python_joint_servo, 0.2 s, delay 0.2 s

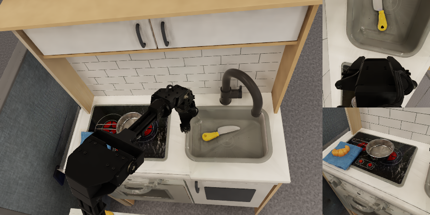R joints -22 22 5 5 62 51, 341 -127 123, 5 5 -100, -97 -24 -6, 46. Camera 1 -237 808, 48 23 -85, 13 -97 -19
arm.servo_j([-0.380, 0.378, 0.093, 0.084, 1.085, 0.885])
arm.gripper.move(0.046)

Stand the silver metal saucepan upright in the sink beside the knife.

arm.servo_j([-0.195, 0.287, 0.205, 0.046, 1.060, 1.125])
